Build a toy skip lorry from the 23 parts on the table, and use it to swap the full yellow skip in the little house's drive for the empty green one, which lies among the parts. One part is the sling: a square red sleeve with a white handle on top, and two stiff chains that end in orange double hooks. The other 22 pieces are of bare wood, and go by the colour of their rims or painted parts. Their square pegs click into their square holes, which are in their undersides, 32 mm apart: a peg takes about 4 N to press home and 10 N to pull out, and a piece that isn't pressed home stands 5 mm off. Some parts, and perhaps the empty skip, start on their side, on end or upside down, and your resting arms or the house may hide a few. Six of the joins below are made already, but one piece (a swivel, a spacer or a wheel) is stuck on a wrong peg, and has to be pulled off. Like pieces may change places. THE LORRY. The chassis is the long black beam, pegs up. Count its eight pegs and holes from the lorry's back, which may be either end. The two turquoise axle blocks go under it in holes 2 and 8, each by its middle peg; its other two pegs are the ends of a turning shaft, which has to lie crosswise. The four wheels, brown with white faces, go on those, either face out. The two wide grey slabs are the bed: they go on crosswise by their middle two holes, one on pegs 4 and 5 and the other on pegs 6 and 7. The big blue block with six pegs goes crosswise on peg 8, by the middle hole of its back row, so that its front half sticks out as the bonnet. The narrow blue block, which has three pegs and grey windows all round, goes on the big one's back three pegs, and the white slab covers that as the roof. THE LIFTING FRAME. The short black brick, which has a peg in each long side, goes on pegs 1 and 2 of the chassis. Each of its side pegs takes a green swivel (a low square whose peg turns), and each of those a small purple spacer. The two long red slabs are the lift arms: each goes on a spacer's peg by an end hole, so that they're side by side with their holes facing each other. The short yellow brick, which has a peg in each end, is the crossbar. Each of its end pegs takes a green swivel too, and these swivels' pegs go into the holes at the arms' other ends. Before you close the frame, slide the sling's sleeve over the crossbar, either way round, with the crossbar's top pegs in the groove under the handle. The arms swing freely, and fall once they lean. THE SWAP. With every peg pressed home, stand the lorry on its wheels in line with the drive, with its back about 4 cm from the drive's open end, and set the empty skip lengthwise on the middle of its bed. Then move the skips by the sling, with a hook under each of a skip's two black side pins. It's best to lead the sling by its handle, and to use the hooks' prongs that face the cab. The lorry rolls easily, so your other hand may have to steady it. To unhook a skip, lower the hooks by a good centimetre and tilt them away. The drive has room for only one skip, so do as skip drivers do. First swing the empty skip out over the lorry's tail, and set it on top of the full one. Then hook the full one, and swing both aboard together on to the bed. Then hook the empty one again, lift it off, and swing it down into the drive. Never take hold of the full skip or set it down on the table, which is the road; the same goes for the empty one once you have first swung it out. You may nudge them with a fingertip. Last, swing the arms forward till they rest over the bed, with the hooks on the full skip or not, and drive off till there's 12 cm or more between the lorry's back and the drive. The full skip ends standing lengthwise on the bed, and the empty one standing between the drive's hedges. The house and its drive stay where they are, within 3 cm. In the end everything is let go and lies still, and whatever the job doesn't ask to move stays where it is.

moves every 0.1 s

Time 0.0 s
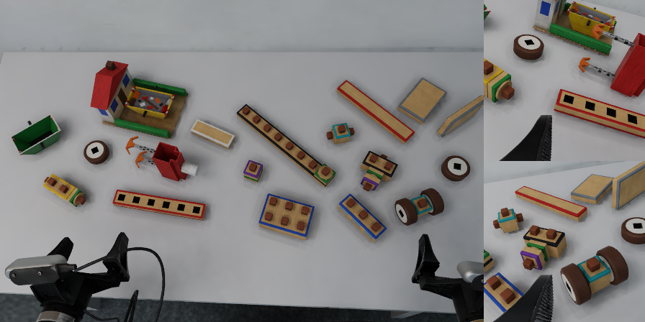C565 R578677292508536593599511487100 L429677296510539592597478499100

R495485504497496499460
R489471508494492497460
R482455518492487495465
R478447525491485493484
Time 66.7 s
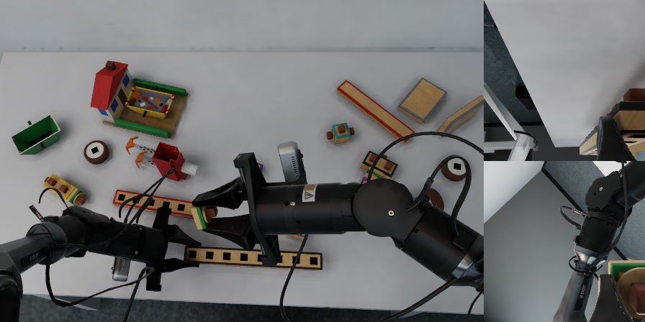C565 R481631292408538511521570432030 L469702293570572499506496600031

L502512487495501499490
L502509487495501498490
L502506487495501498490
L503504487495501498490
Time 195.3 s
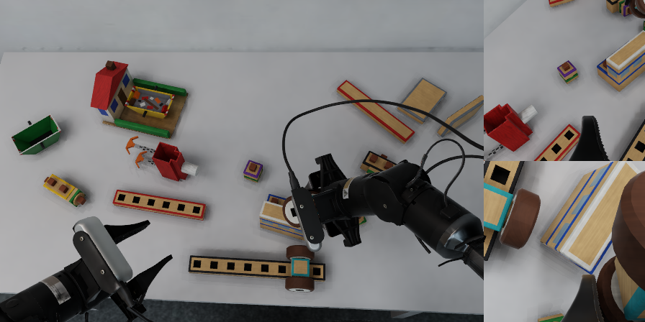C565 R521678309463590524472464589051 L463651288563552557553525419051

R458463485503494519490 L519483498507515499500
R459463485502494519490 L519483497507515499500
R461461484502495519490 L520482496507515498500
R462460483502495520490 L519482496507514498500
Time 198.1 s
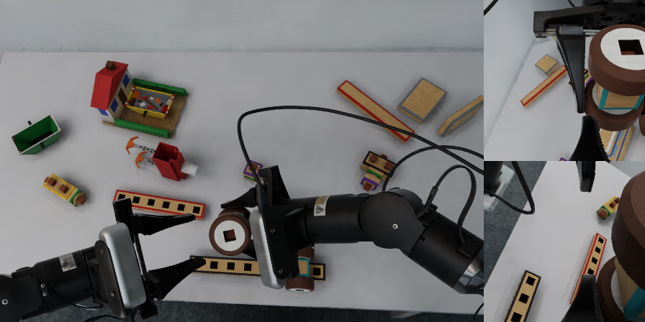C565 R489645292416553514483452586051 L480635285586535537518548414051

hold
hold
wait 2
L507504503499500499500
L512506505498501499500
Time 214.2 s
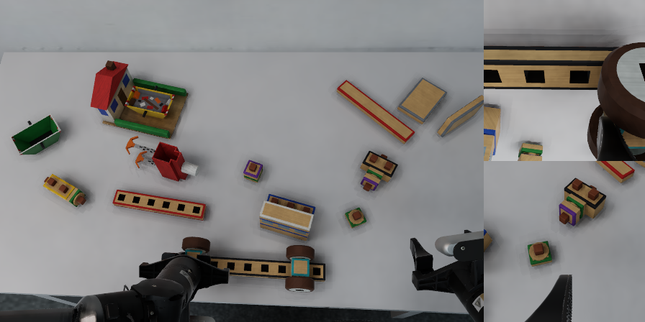C565 R569671292491563577599498512077 L469695291503588547400499508031

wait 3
L500502500
L500504500
L500505500501500501490
L499506500
L498505501
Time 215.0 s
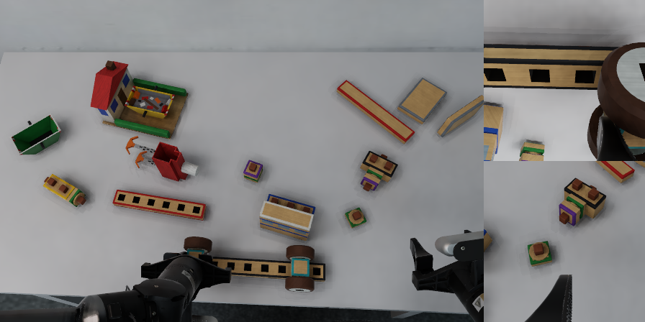C565 R569671292491563577599498512077 L469696291504588547400501507031

L497505500
L497504499
L496504499
L496504499
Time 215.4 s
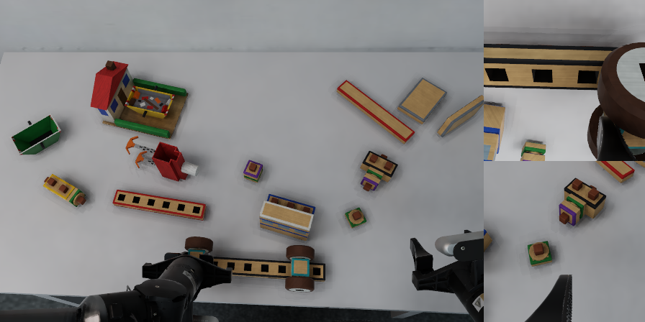C565 R569671292491563577599498512077 L470696291504588547400501507031

L496504500
L496504500
L497503499
L497503499
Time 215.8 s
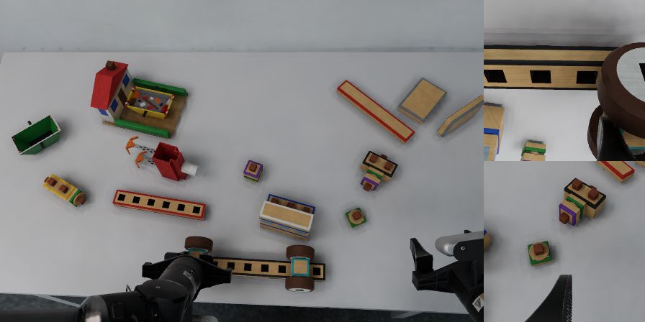C565 R569671292491563577599498512077 L470696291504588548400500508031

L497502499
L497500499
L497497499
L497497499
L497497500
L496498499
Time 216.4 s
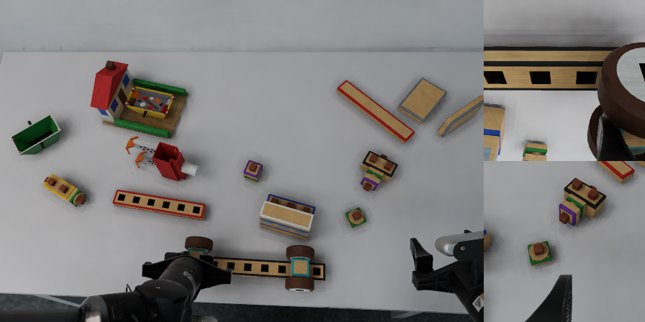C565 R569671292491563577599498512077 L470696291504588548400499509031

L494498497
L494498498
L495498498
L496498499
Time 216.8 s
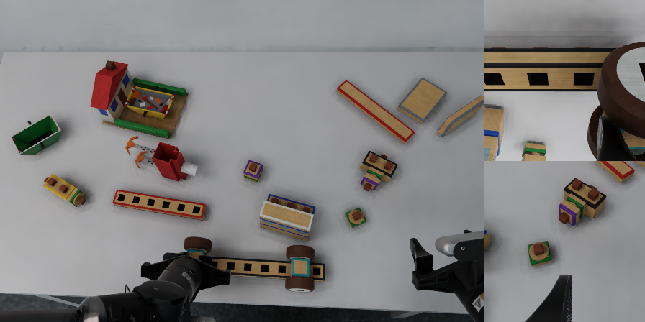C565 R569671292491563577599498512077 L469696291504588548400499509031

L496497499
L496497499
L497498499
L498497499
L499498500
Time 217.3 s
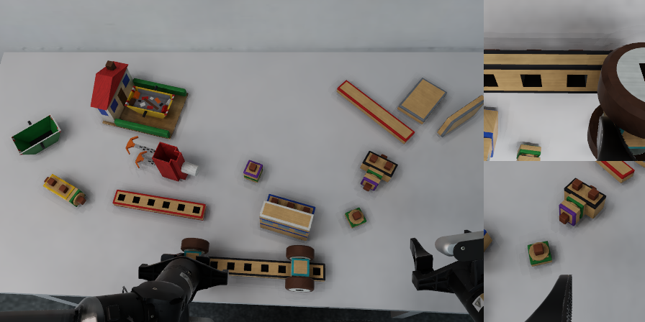C565 R569671292491563577599498512077 L468696290502588547400498508031

L500498500
L502498501
L502498501
L502499501
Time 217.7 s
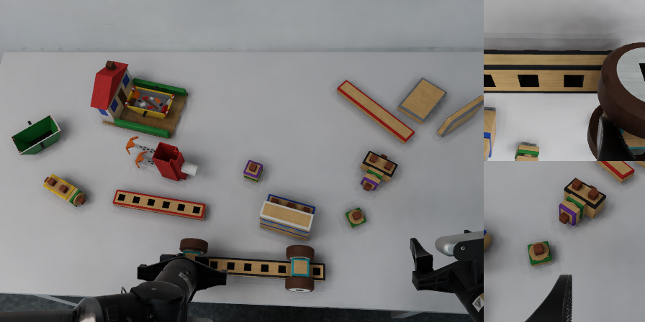C565 R569671292491563577599498512077 L467696290502588547400498508031

L502499501
L502499501
L502499501
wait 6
L503499501
L505498501
L504499501
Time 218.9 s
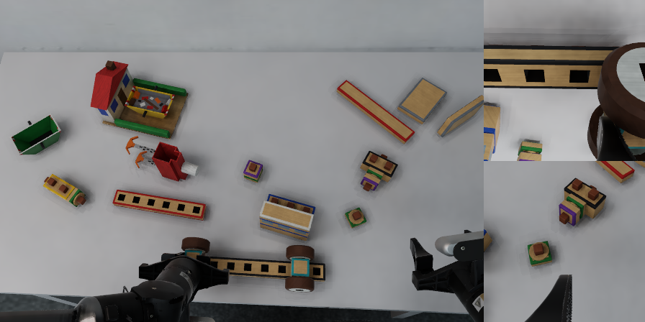C565 R569671292491563577599498512077 L469695291503588548400500508031

L502500501
L500502500
L499502500
L499502499
L499502499
L499502500
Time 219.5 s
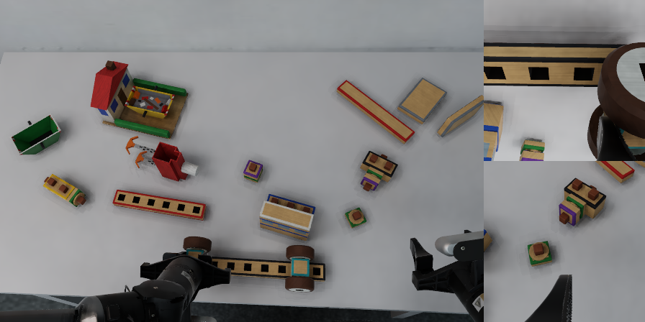C565 R569671292491563577599498512077 L469695291503588548400499508031

hold
hold
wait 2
L499501500499499500490
L498501500
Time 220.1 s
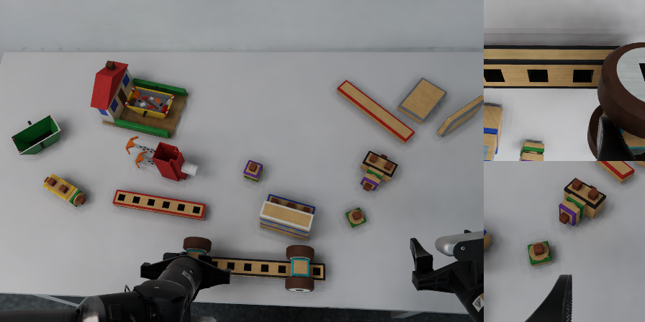C565 R569671292491563577599498512077 L469695291503588547400499508031

hold
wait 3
L500502500
L500504499
L500504499
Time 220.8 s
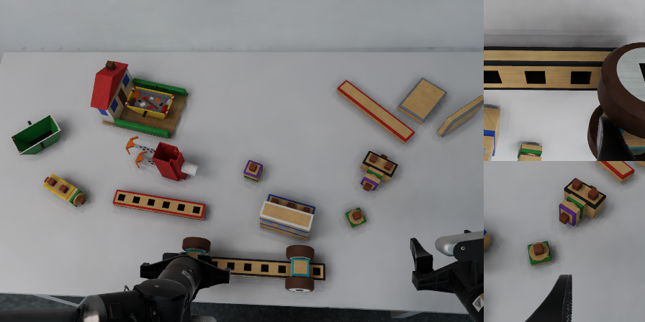C565 R569671292491563577599498512077 L469696291502588547400499507031

L500505499
L499504500
L499504500
L498503500
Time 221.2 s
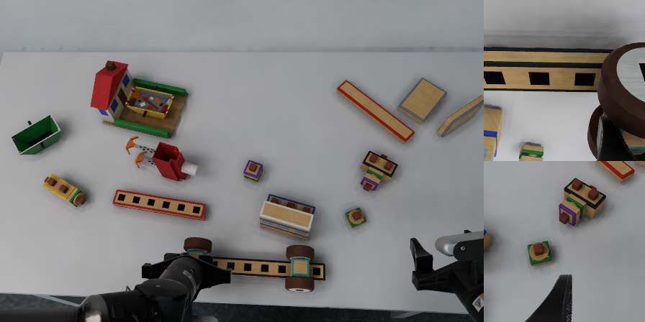C565 R569671292491563577599498512077 L469696291503588547400499507031

L498503499
L498503499
L498503499
L498503499
L498503499
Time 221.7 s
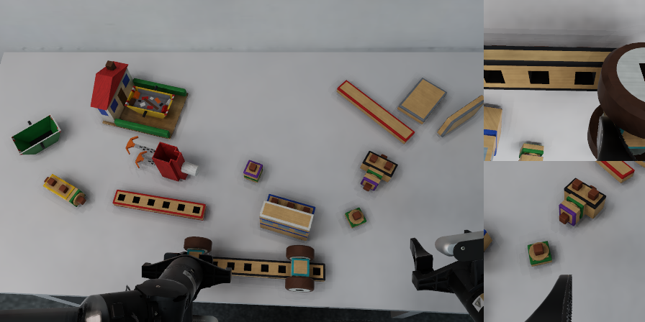C565 R569671292491563577599498512077 L469696291503588547400500507031

L498503499
L497502499
L497502498
L497500498
L498497498
L498497499
L498497499
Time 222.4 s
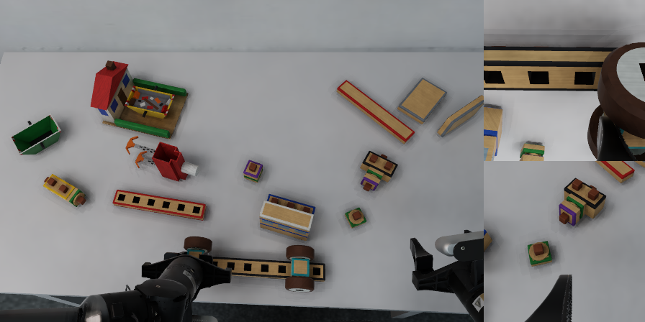C565 R569671292491563577599498512077 L469696291503588547400499508031

L497497499
L496497498
L496497498
L497497499
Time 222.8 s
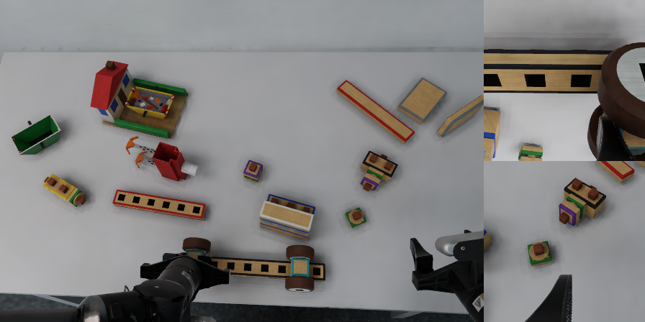C565 R569671292491563577599498512077 L469696291503588547400499508031

L498497500
L498497500
L498497500
L499498500
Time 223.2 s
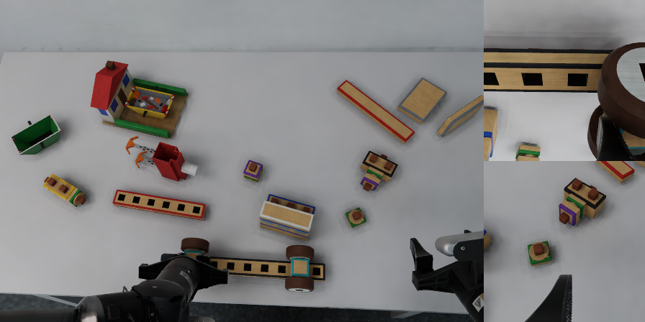C565 R569671292491563577599498512077 L468696291502588547400499507031

hold
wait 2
L503499501
L504498501500501499490
L504498501
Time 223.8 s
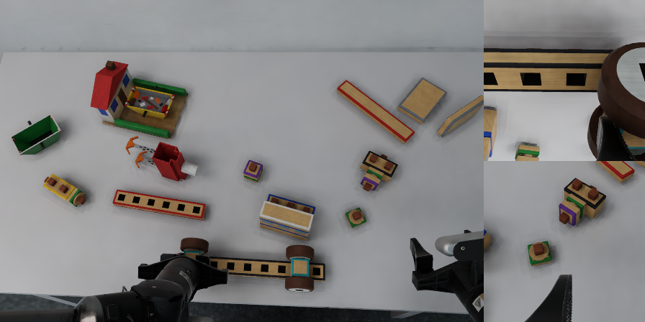C565 R569671292491563577599498512077 L468696290502588547400498507031

L504498501
L504498501
L504498501
L504498501
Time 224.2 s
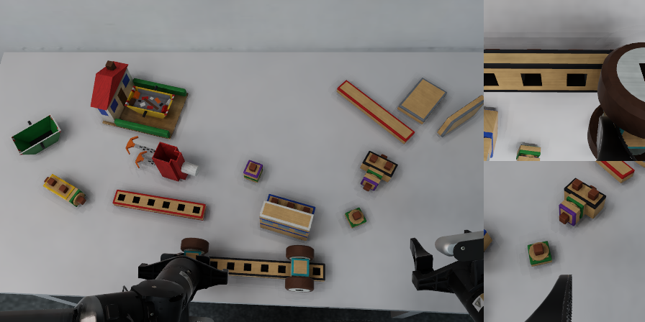C565 R569671292491563577599498512077 L468695290502588547400499508031

L503499501
L502499500
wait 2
L501502500
L501504500
L501505500
L500506501
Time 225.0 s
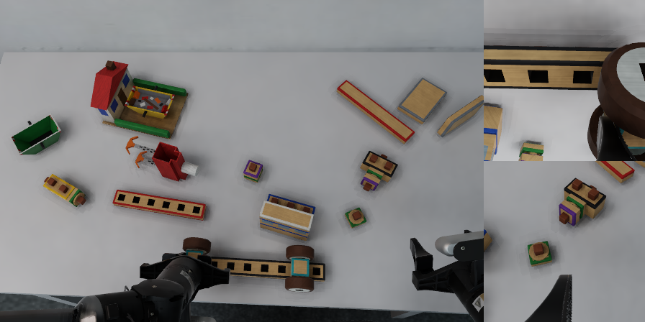C565 R569671292491563577599498512077 L469695291504588547400500508031

L499505501
L497505500
L496505500
L496505500
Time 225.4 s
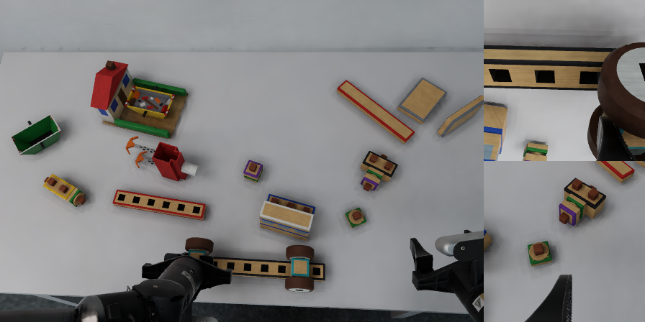C565 R569671292491563577599498512077 L470695291505588547400501508031

L496504500
L496504500
L497503500
L498502500
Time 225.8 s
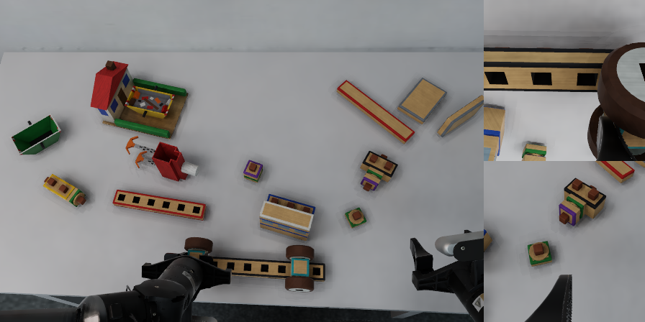C565 R569671292491563577599498512077 L470696291504588547400500508031

L498502499
L498502499
L498502499
L498500499
L498497499
L499497499
L499498500
L497498500
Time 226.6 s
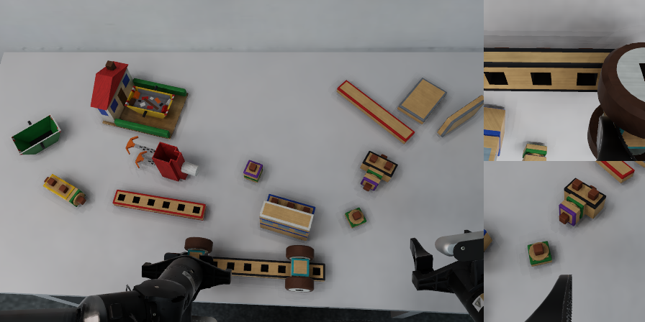C565 R569671292491563577599498512077 L470696291504588547400500509031

L495497499
L495498499
L496498499
L497498500
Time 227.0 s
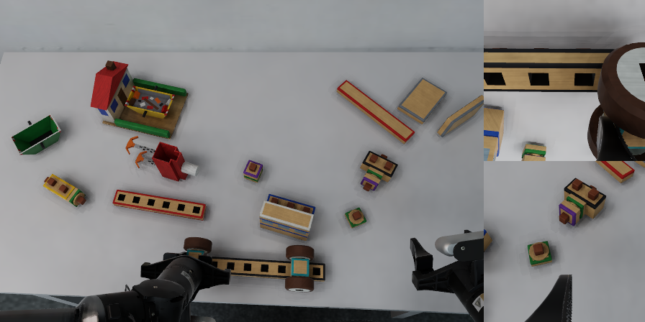C565 R569671292491563577599498512077 L469696291504588547400500509031

L497498500
L497498499
L497498499
L498498499
L499497500
L500497501
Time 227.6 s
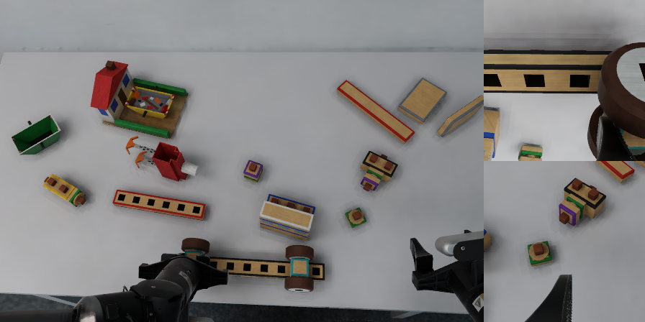C565 R569671292491563577599498512077 L468696290503588547400499508031

L500498501
L501498501
L502498501
L502499501
L502499501
L502499500
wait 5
L502499501
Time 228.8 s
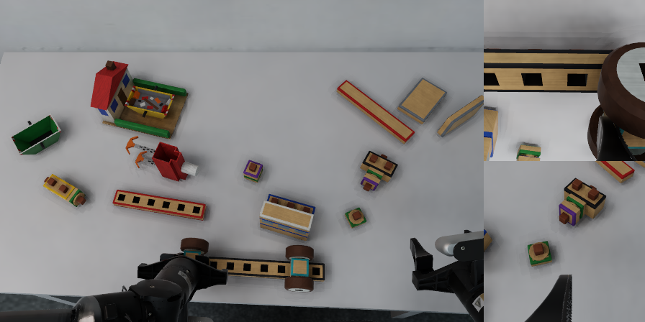C565 R569671292491563577599498512077 L468696291503588547400499508031

L503498502501499500490
L503499501
hold
hold
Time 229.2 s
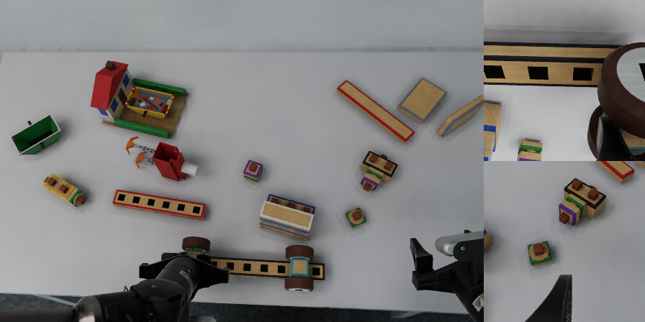C565 R569671292491563577599498512077 L469695291504588547400500507031

hold
hold
hold
hold
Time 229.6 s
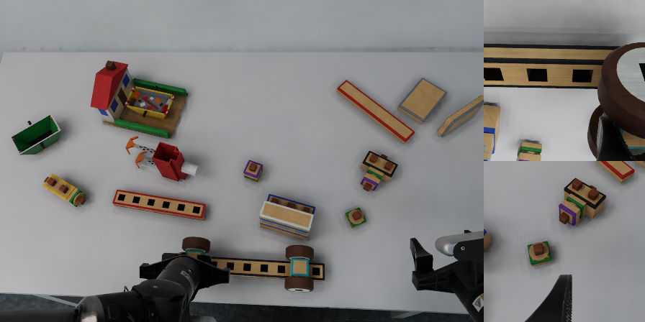C565 R569671292491563577599498512077 L469695291503588547400500507031

hold
hold
hold
L499500500
L499501500500501501490
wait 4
L499503500
L499504500
L499505500
L499505499
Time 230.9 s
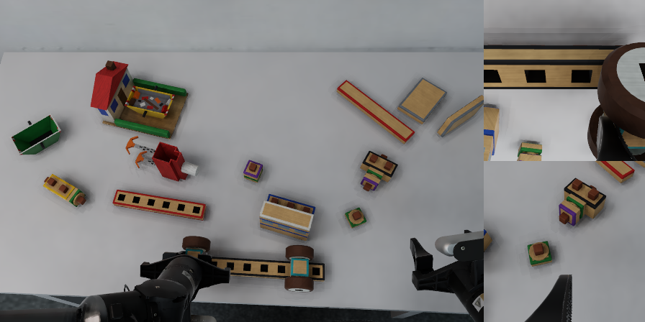C565 R569671292491563577599498512077 L469696291502588548400498508031

L499505498
L499504498
L499504498
L499504498
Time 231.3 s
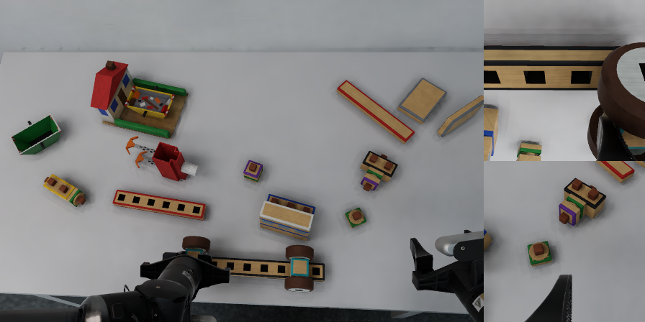C565 R569671292491563577599498512077 L469696291502588548400498508031

L499504498
L499503498
L498503498
L498503498
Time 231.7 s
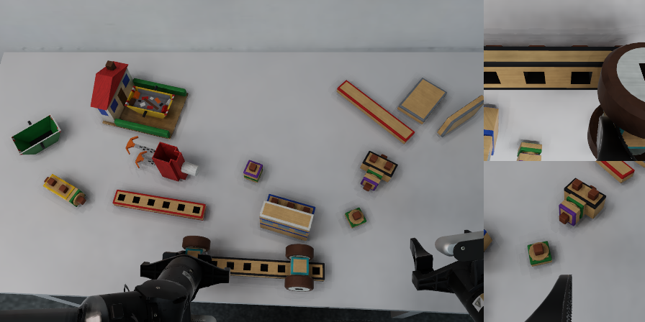C565 R569671292491563577599498512077 L469696292502587549400498508031

L498503498
L499502498
L499502498
L499502498
L499500498
L499497498
L499498498
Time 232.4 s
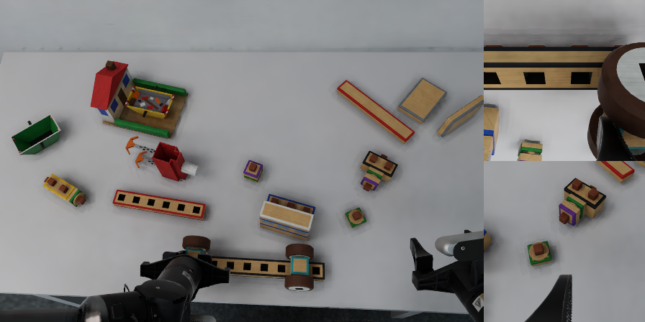C565 R569671292491563577599498512077 L469696292502587549400498508031

L499498498
L500498498
L500498497
L500498497
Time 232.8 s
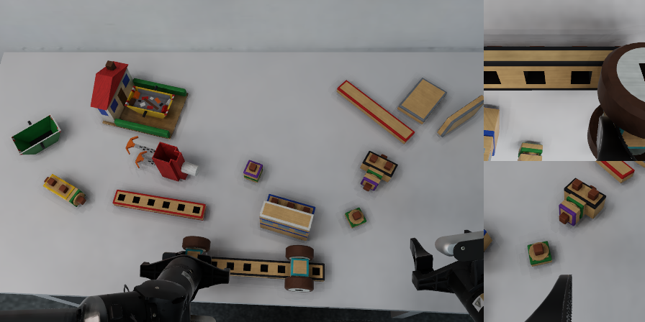C565 R569671292491563577599498512077 L469696291503588548400498508031

L500498497
L500498498
L500498498
L500498498
L500498498
L500498499
L500498501
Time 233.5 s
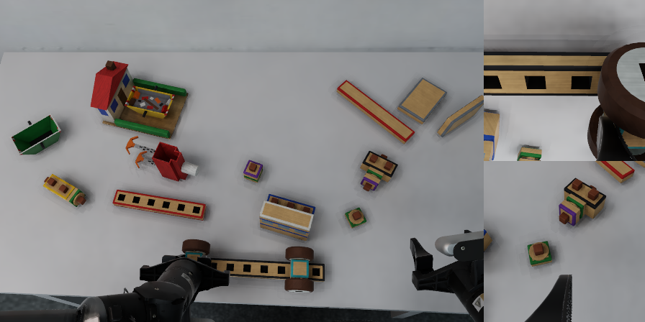C565 R569671292491563577599498512077 L468696290502588547400499507031

L500497502
L500497502
L501497502
L501498502
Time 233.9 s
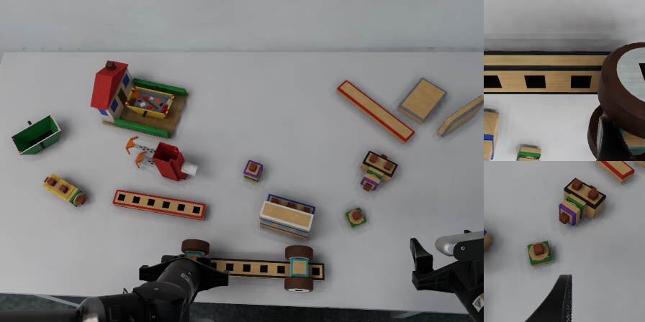C565 R569671292491563577599498512077 L468696290502588547400499507031

L501498502
L501499502
L501499502
L501499501
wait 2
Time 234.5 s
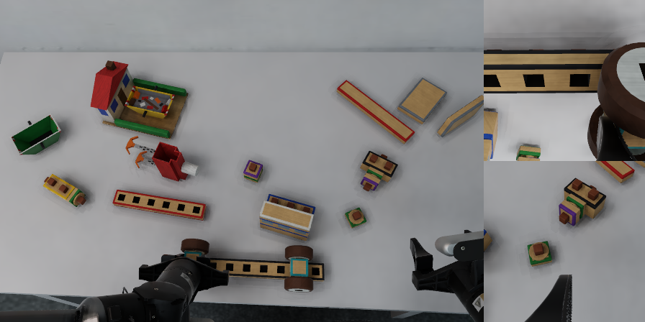C565 R569671292491563577599498512077 L468696290502588547400498508031

hold
L502498500
L502497500499499498490
L501498500
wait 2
